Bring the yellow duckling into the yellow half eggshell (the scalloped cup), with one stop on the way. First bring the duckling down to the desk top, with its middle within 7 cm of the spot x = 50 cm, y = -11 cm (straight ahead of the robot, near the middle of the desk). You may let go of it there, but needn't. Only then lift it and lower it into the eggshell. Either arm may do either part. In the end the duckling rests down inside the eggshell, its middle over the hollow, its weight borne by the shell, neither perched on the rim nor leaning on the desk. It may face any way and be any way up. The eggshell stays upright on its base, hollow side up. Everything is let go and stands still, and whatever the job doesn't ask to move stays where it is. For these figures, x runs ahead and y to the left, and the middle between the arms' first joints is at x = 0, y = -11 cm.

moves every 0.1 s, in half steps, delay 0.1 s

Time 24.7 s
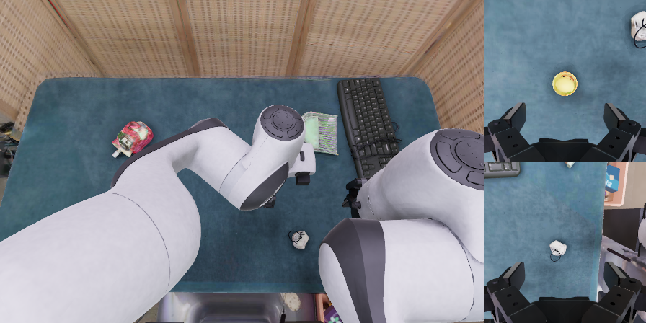C569 R554647269502600494502494400085e556557155 L516685303500600500501500400085e451561225

hold
hold
hold
hold
hold
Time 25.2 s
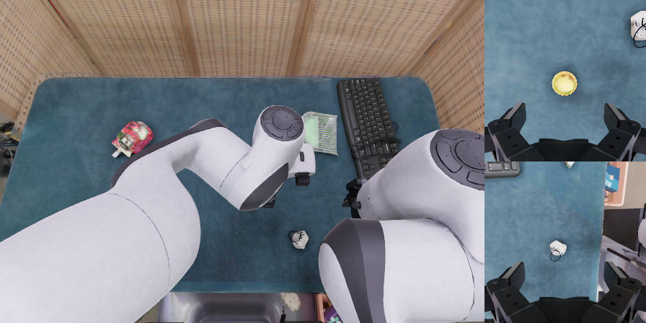C569 R554647269502600494502494400085e556557155 L516685303500600500501500400085e451561225

hold
hold
hold
hold
hold
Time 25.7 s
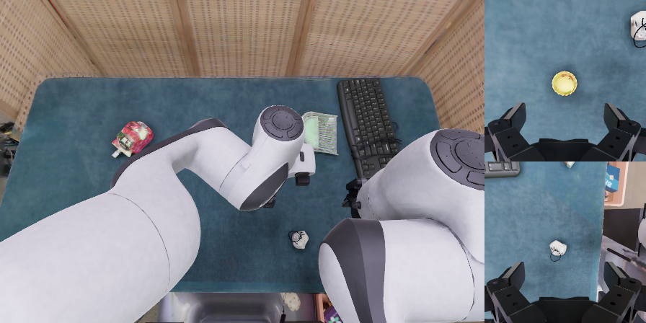C569 R554647269502600494502494400085e556557155 L516685303500600500501500400085e451561225

hold
hold
hold
hold
hold
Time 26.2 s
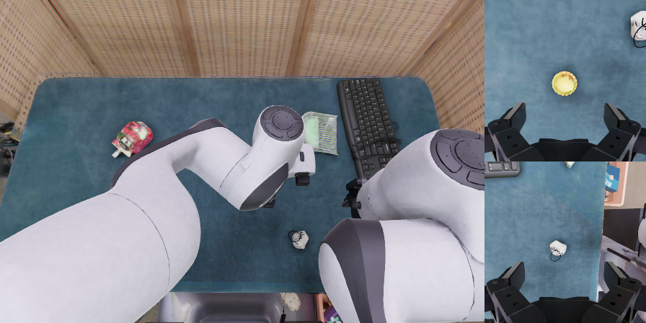C569 R554647269502600494502494400085e556557155 L516685303500600500501500400085e451561225

done
